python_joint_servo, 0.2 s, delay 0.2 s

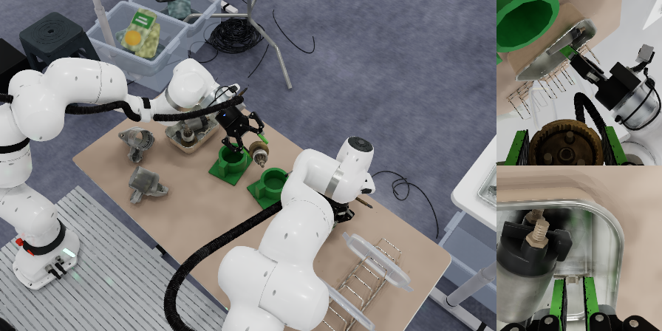R joints 28 27 -17 -96 9 110 7, 599 -276 51, -20 -1 -98, 3 -100 0, 17. L joints 8 21 -31 -104 -64 127 -29, 594 7 194, -3 -90 -44, 78 -30 56, 62. Camera -37 -475 1303, 42 35 -83, 64 -77 0
right.servo_j([0.484, 0.470, -0.300, -1.676, 0.157, 1.928, 0.119])
right.gripper.move(0.017)
left.servo_j([0.143, 0.368, -0.539, -1.822, -1.113, 2.212, -0.503])
left.gripper.move(0.062)

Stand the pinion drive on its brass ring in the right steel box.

right.servo_j([0.482, 0.432, -0.302, -1.638, 0.144, 1.855, 0.128])
right.gripper.move(0.024)
left.servo_j([0.093, 0.436, -0.558, -1.805, -1.211, 2.285, -0.760])
left.gripper.move(0.022)
